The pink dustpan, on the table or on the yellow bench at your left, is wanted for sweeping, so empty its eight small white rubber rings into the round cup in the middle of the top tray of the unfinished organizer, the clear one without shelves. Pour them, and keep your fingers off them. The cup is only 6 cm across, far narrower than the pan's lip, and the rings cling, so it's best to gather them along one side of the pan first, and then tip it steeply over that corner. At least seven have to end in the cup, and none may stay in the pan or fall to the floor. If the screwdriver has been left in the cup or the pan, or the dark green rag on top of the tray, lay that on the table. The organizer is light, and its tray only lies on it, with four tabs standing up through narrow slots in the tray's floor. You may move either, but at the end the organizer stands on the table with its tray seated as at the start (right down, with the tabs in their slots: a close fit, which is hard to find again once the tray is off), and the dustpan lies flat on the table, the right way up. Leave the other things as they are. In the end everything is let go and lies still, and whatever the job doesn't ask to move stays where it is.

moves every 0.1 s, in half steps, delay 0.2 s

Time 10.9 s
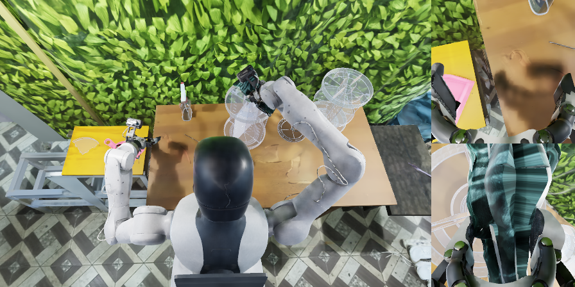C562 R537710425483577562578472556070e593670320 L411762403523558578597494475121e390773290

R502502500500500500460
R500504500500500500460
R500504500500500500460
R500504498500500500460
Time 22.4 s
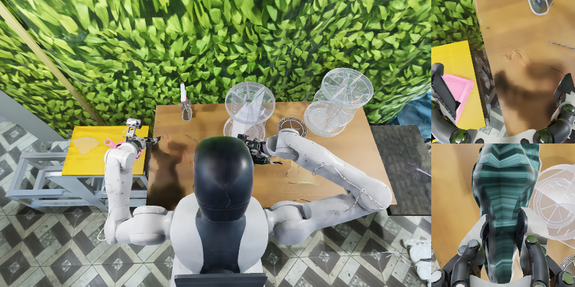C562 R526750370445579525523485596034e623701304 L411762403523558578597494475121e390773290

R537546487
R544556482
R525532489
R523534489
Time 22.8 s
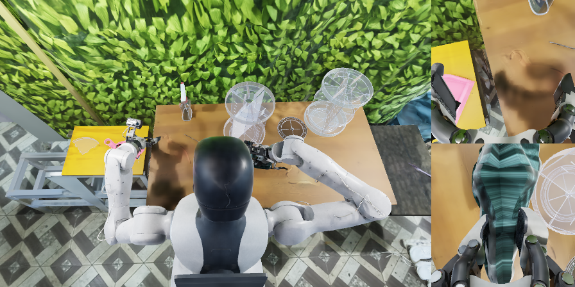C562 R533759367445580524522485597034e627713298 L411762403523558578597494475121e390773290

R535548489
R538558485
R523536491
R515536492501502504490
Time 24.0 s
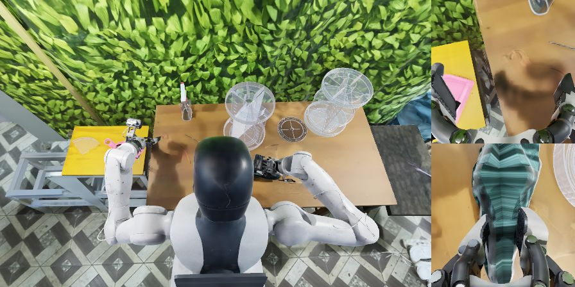C562 R545781362443579525522485596034e626739281 L411762403523558578597494475121e390773290

R506518499
R508520497
R510524497
R509526495
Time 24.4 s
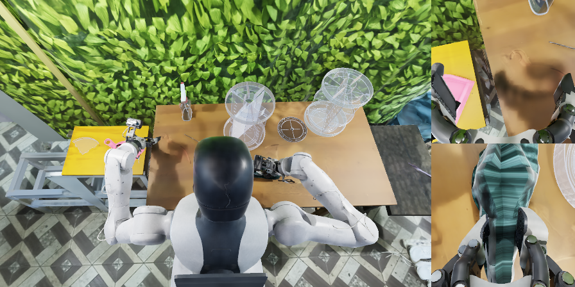C562 R545782363442577526522484596033e626740280 L411762403523558578597494475121e390773290

R511528492
R511526492496502497490
R511526490493502495490
R511526490493500495490e502490500
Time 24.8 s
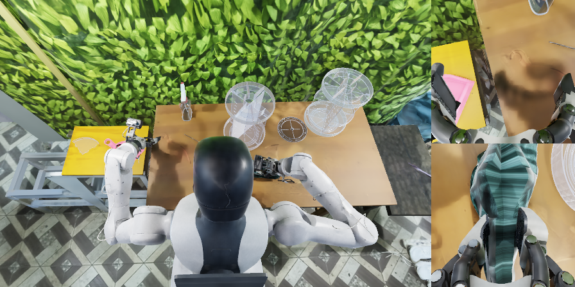C562 R545782363441576528523483596033e625741280 L411762403523558578597494475121e390773290

R511526489493500495490
R511526489493500495490
R511526489493500495490
R511526489493500495490
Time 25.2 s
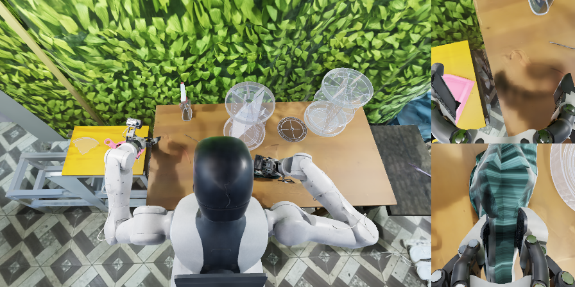C562 R545783364441576528523483596033e626740280 L411762403523558578597494475121e390773290

R511526489493500495490
R511526489493500495490
R511526489493500495490
R511526489493500495490
R513532488493500493490
R513532488493500493490
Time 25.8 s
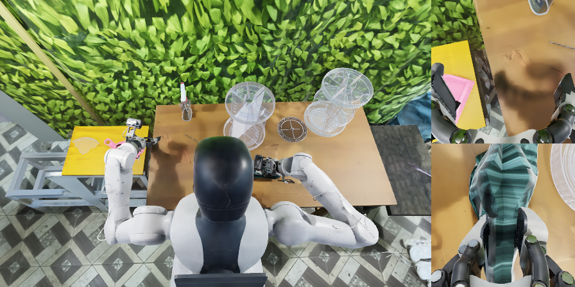C562 R545782363441576528523483596033e626740279 L411762403523558578597494475121e390773290

R511526490495500495490
R513532488493500493490
R509526491493500495490
R509524489493500495490
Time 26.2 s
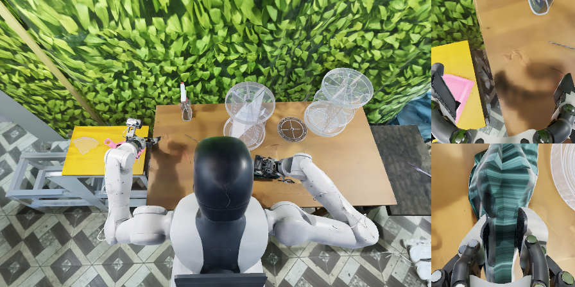C562 R545783364442576528523483596033e626740279 L411762403523558578597494475121e390773290

R509524489493500495490
R508524487493500495490
R508524487493500495490
R508524487494500497490
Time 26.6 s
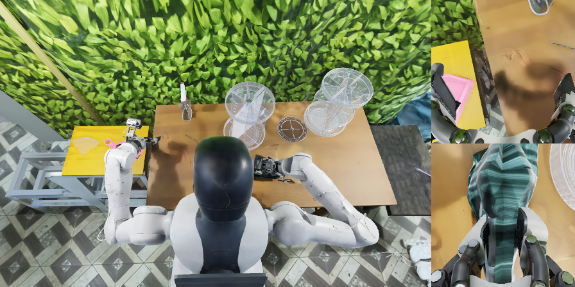C562 R545783364442576528523483596033e626740280 L411762403523558578597494475121e390773290

R509524489494500497490
R509524489493500495490
R509524489493500495490
R508524487493500495490
R508524487493500495490
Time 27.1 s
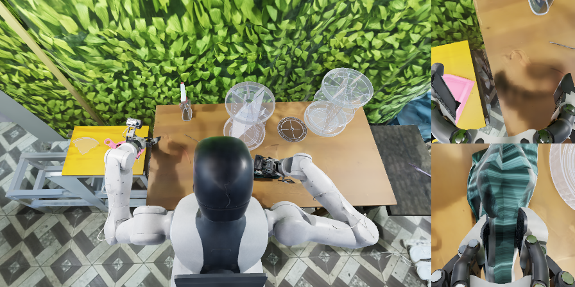C562 R545783364442576528524483596033e626740279 L411762403523558578597494475121e390773290

R510530487493500495490
R509524489493500495490
R511528489493500495490
R509524491495500495490
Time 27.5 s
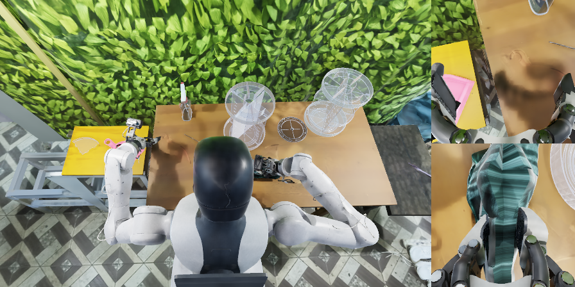C562 R545783363442576528524483596033e626740279 L411762403523558578597494475121e390773290

R513534492495500493490
R509524493496500497490
R509524491494500497490
R509524489494500497490
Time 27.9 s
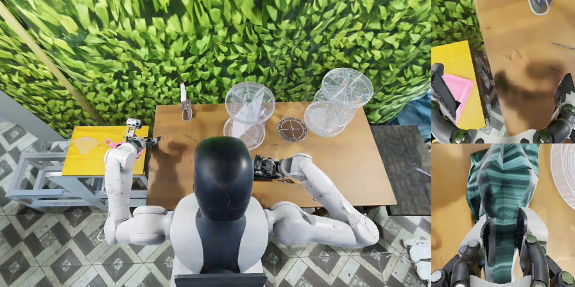C562 R545783363442576528523482596033e626740279 L411762403523558578597494475121e390773290

R509524489493500495490
R509524489493500495490
R508524487493500495490
R508524487493498495540
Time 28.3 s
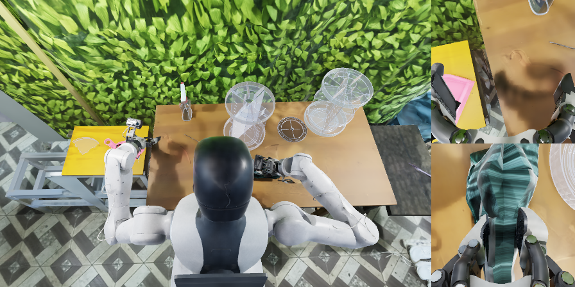C562 R545783364442576528524482596033e626740279 L411762403523558578597494475121e390773290

R508524487494498497540
R500500500500500500540
R500500500500500500540
R500498500500498500540
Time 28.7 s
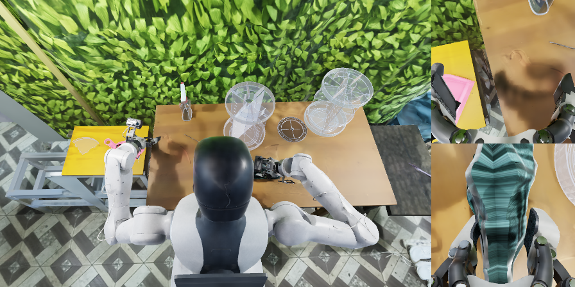C562 R545784363442577527523484596066e626740279 L411762403523558578597494475121e390773290

R502502500500500500534
R502502500500500500518
R500500500500500500506
hold
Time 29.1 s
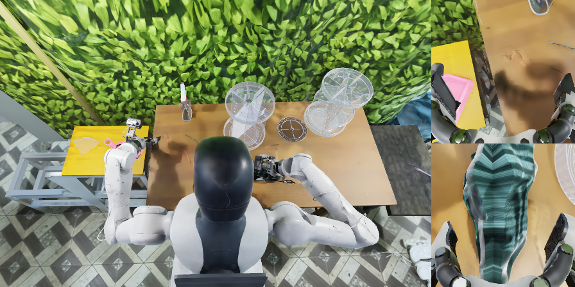C562 R545784363442577527523484596117e626740279 L411762403523558578597494475121e390773290

hold
hold
hold
hold
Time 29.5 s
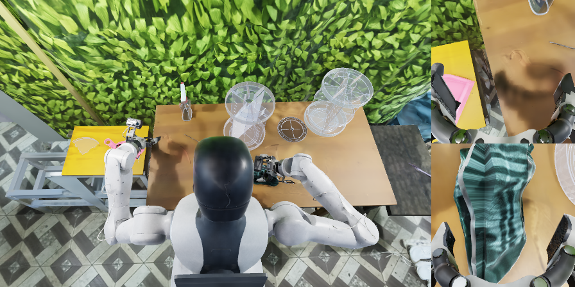C562 R545784363442577527523484596120e626740279 L411762403523558578597494475121e390773290

hold
hold
R510482497
R517464494
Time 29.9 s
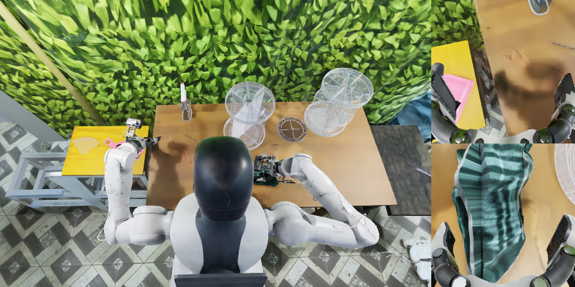C562 R545784363442577527523484596120e626740279 L411762403523558578597494475121e390773290

R525438491
R532420486
R539408487
R543406488
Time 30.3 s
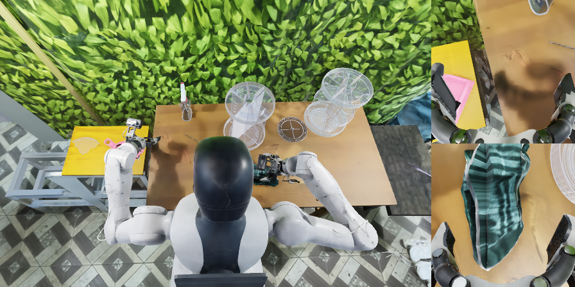C562 R549775360442577525522485596120e625742277 L411762403523558578597494475121e390773290

R535422491
R528440496
R516470498
R506490503
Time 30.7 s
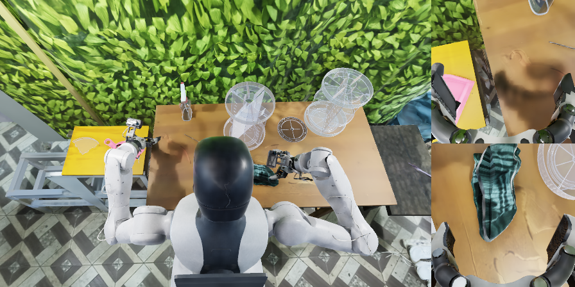C562 R556759357442577526523485596120e625742275 L411762403523558578597494475121e390773290

Re502492498
hold
hold
hold
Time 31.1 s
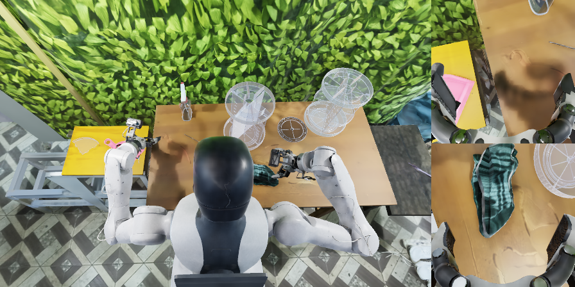C562 R557756357442577527523484596120e625741275 L411762403523558578597494475121e390773290

hold
hold
L480512505498490500460
L459524508496478501460
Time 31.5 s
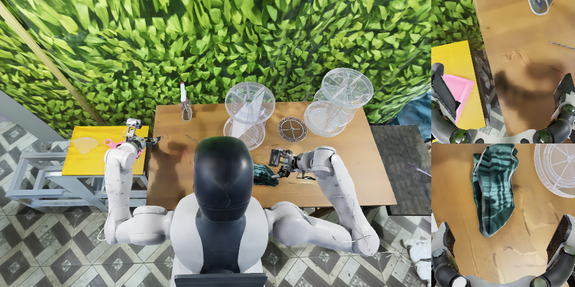C562 R557756357442577527523484596120e625740275 L411762403523558578597494475121e389773290

L447536509494472499460e483488482
L443540512494472499477e480484483
L455534508494480501489
L459534508494478499500
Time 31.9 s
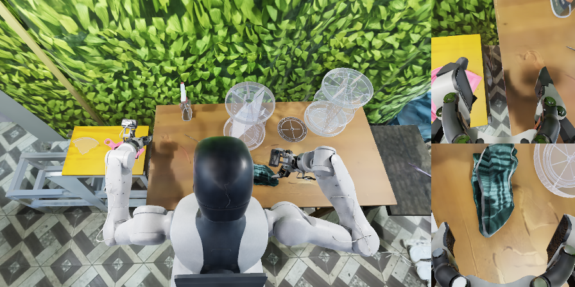C562 R557756357442577527523484596120e625740275 L402766405511559580599493491073e389772289

L447538511496472501500
L455532510496478501500e492492497
L457534510496480499500e488490500
L445538511494476499500
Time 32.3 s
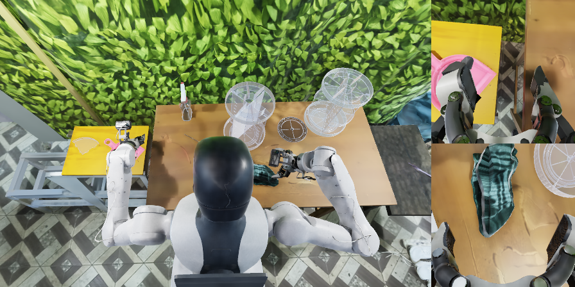C562 R557756357442577527523484596120e625740275 L392773407497562578599493510066e388772288

L451538509494476499500
L451534511496476501500
L447538513496474499500
L455534510496478499500
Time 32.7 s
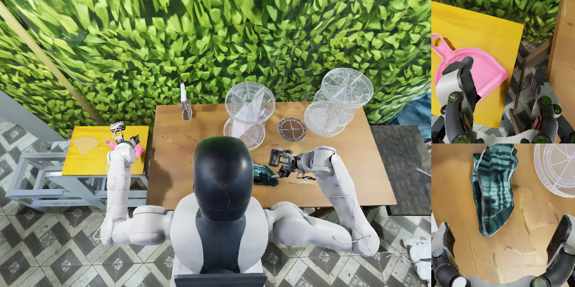C562 R557756357442577527523484596120e625740275 L381780409484565574596494527066e387771289

L453532510498476500500
L445538511496472499500
L459534510496478499500
L457530508496476499500
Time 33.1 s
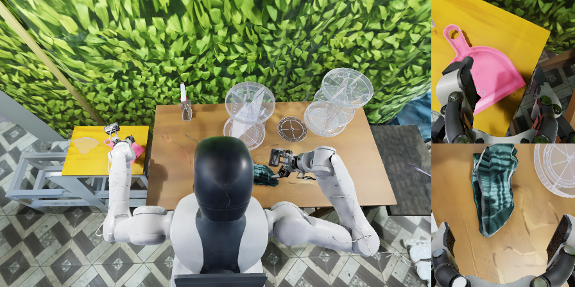C562 R557756357442577527523484596120e625740275 L370788411470567568589494544066e389772293

L446536507496470499500
L463526507496478501500
L463526507496478501500
L448534507496470499500
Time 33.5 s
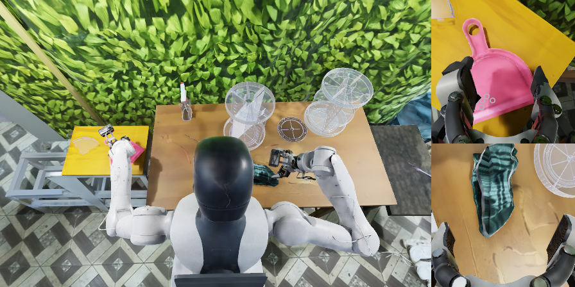C562 R557756357442577527523484596120e625740275 L360795412459569559579495561066e390772298

L466526504496480499500
L473522508498484498500
L465526509498482500500
L467528508496484501500
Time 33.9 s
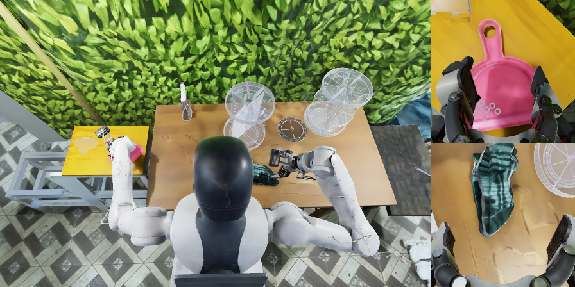C562 R557756357442577527523484596120e625740275 L351800413450571550568497573066e392772304

L475522507498486498500e525506533
L487510506500492500500e525508523
L493510507
L489510508500498500500
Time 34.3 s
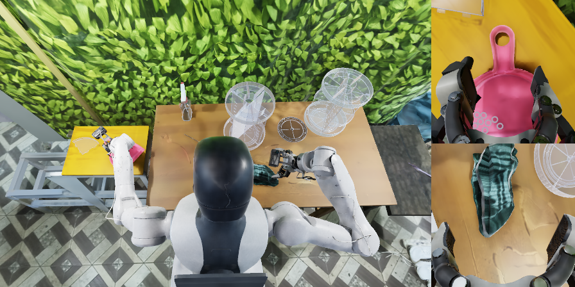C562 R557756357442577527523484596120e625740275 L345805414445572543560499580066e395772310

L489512506
L491510507
L493508505500498498500e516504516
L493508505e518504516
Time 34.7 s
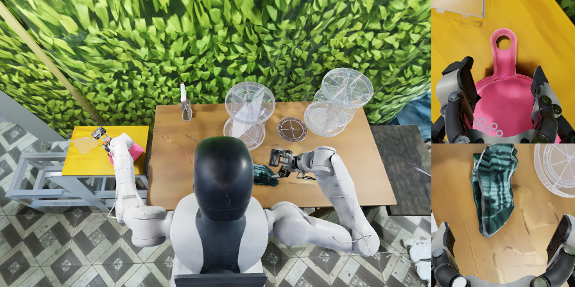C562 R557756357442577527523484596120e625740275 L343807415444572542559499581066e397773312

L495508507
L493508505500498500500
L497504504
hold
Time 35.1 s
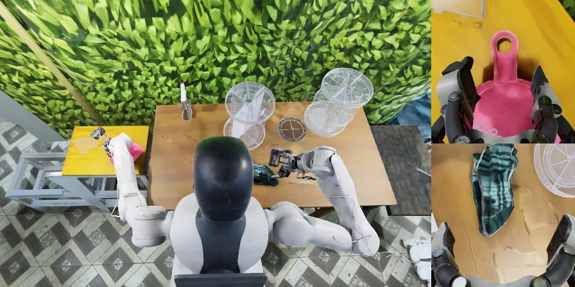C562 R557756357442577527523484596120e625740275 L341809416444572541558499581066e399773314

hold
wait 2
L489512508
L480522513
L481524513
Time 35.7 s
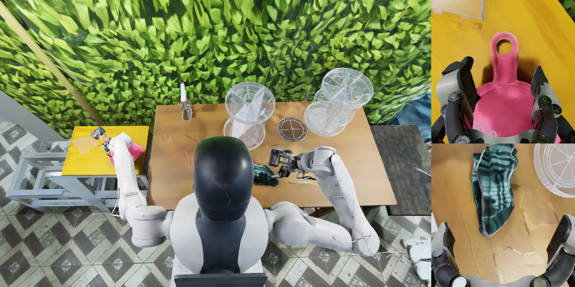C562 R557756357442577527523484596120e625740275 L341810417444572541558499582066e400773315

L489514510
L491512507
L491512507
L491512505
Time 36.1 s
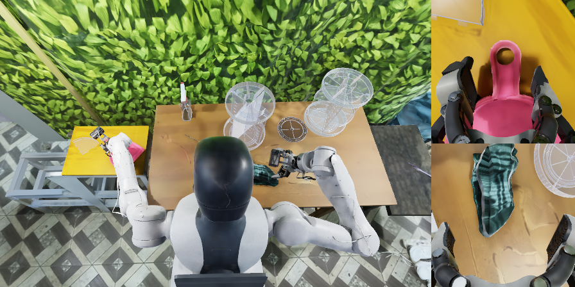C562 R557756357442577527523484596120e625740275 L337814419444572541558499582066e400771318

L493510507
L495508507
L495508507
L493508505
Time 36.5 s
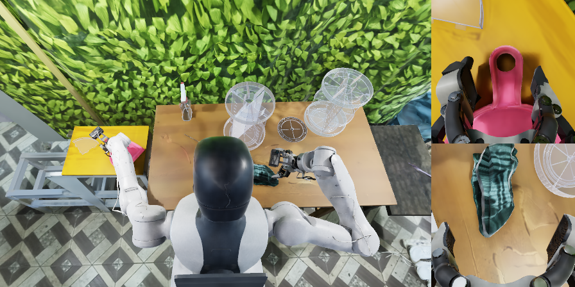C562 R557756357442577527523484596120e625740275 L335816420444572540558499582066e400770320

L496506503
hold
hold
hold
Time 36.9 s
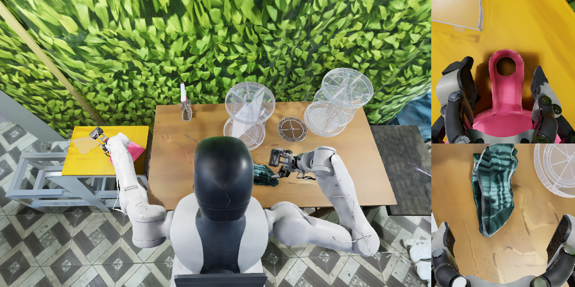C562 R557756357442577527523484596120e625740275 L334817421444572540558499582066e401770321

hold
L500500502500500500460
L500500502500500500460
L500500500500500500460
L500500500500500500460
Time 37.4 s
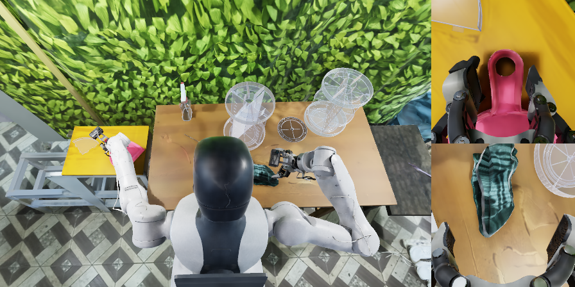C562 R557756357442577527523484596120e625740275 L334817421444572541558499582047e401770321

L500500500500500500460
L500500500500500500460
hold
hold
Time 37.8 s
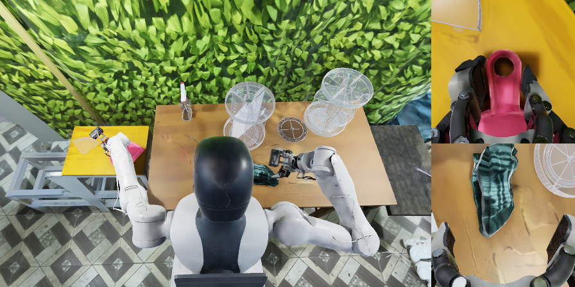C562 R557756357442577527523484596120e625740275 L334817421444572541558499582041e400770321

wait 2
L508472501502502500490
L517442504504504497490
L525412505507508493490
L535400505511512489490
L543392506512516486490
L547394506514518484490
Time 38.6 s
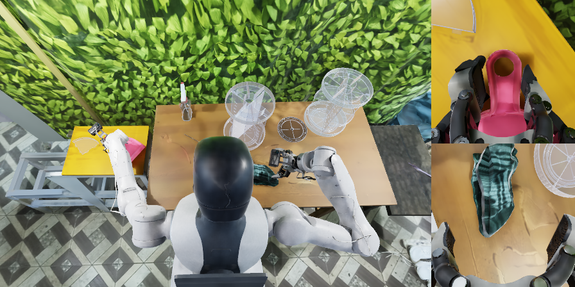C562 R557756357442577527523484596120e625740275 L340805422450573546561493579041e398770319

L549394504516520482490
L549398502514522482490
L551398503513522480490
L555396505513520478490
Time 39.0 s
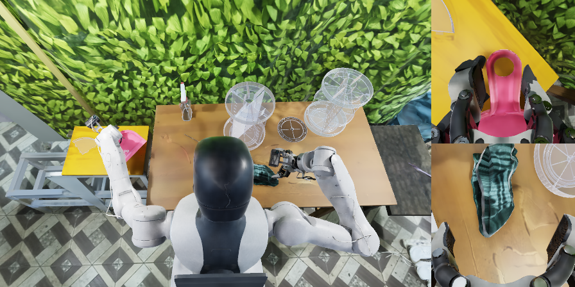C562 R557756357442577527523484596120e625740275 L351784423467574559570477568041e394768317

L560398508513518480490e464464505
L566402511512520482490e460458505
L568410511506520485490
L575412516506518485490
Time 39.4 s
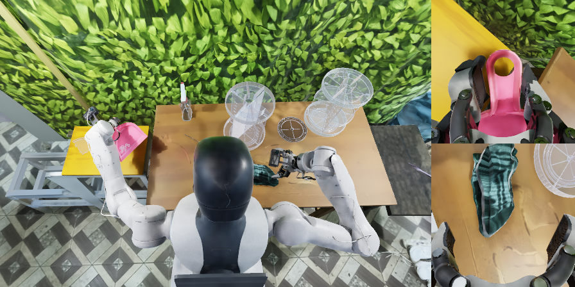C562 R557756357442577527523484596120e625740275 L364764425489572569574460554041e390763318

L580414522506516485490
L582420523504516487490e472444520
L582426523503516492490
L582430525503514492490
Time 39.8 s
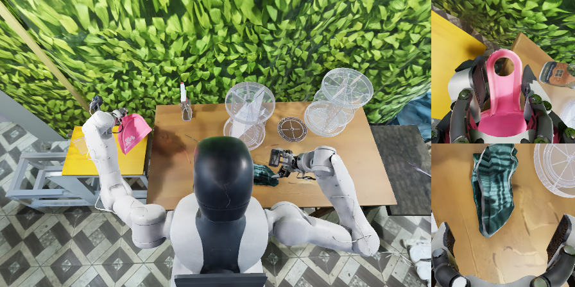C562 R557756357442577527523484596120e625740275 L381747428508569572575449542041e387755323

L589432529503514492490
L587436531501512492490
L578448526501510494490e507452535
L566456524501508496490
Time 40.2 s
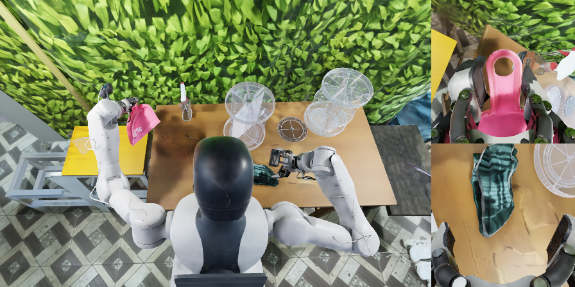C562 R557756357442577527523484596120e625740275 L399734434519567572575443533041e386745330

L556462523500506498490
L538474515
L540476513500504498490e500466512
L551472517499506496490e502460514
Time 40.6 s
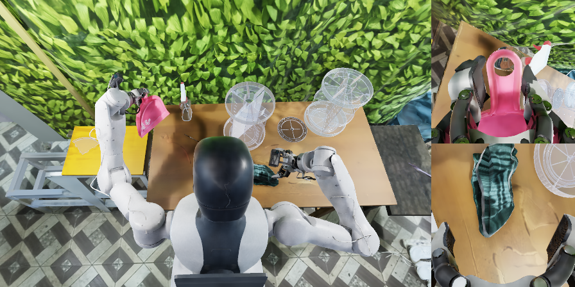C562 R557756357442577527523484596120e625740275 L412725439525566570575441528041e388738336

L555466521500506500490
L538474515
L542474515502504498490
L553472517501506496490e512466517
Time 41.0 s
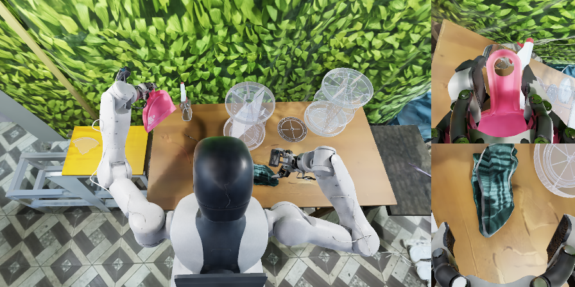C562 R557756357442577527523484596120e625740275 L422720442529566569576440526041e390731340

L565466520501508496490e517458520
L534478512
L538478511500504498490
L552474515500504498490
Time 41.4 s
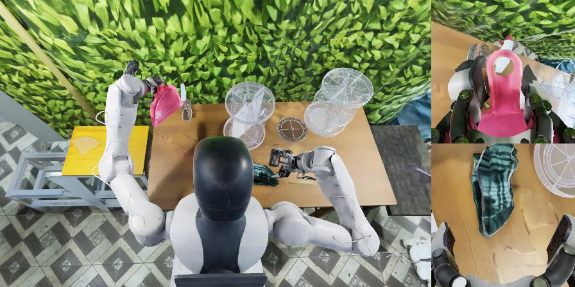C562 R557756357442577527523484596120e625740275 L432715445534564569575438521041e394726344

L567466517502506498490e529462522
L544476510e513468510
L538478509500504498490
L552474513501506496490
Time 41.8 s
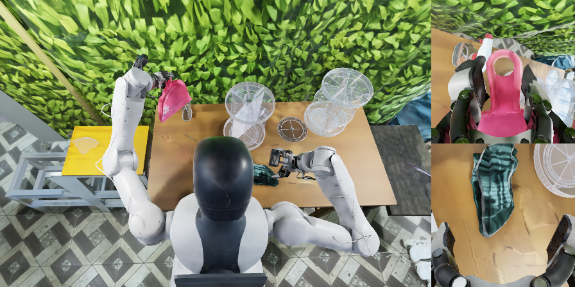C562 R557756357442577527523484596120e625740275 L443710448537563568575436518041e399721348

L567468515504508497490
L543478508
L543478506502504498490
L554474511501504496490e528472510
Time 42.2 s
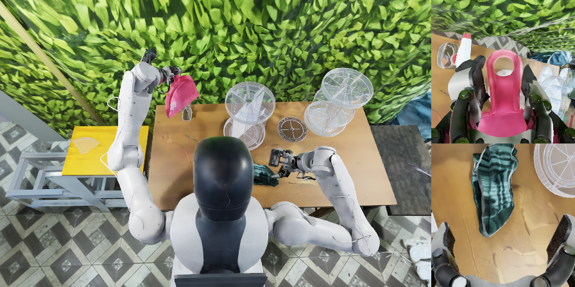C562 R557756357442577527523484596120e625740275 L453705451541562567575435514041e405717351

L568470511501506496490e536468511
L541480507
L545480504504504497490
L555476507504506497490
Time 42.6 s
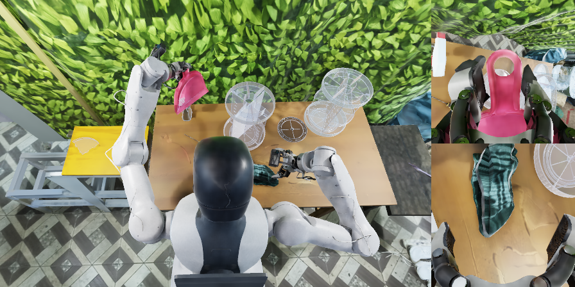C562 R557756357442577527523484596120e625740275 L464700452545560566573433511041e411712353

L571472505503508496490
L545480502504504497490
L544482500504504497490
L557476503505504495490
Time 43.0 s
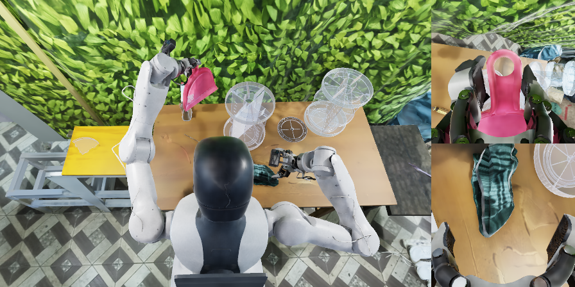C562 R557756357442577527523484596120e625740275 L475696454549558565573432507041e418709355

L572472498505508495490
L546482498504506497490
L544482500504504497490
L557480501505504495490
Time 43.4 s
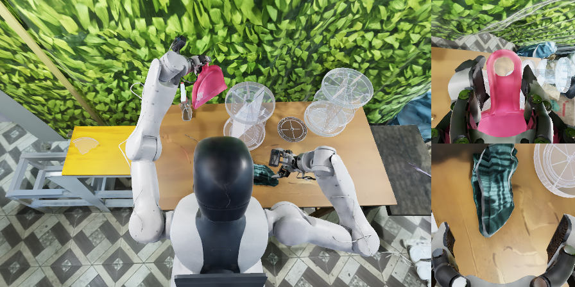C562 R557756357442577527523484596120e625740275 L486692454552555565571430502041e425707356

L574476496507506495490
L546484498506504497490
L546482498506504497490
L557478503507504495490
